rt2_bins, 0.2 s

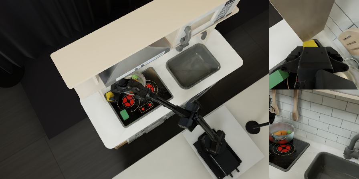R 447 264 56, 33 40 -86, 77 -63 1, 50. Camera 169 348 953, 25 -18 -95, -58 -82 1

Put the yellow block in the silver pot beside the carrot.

0 129 128 129 128 129 128 0
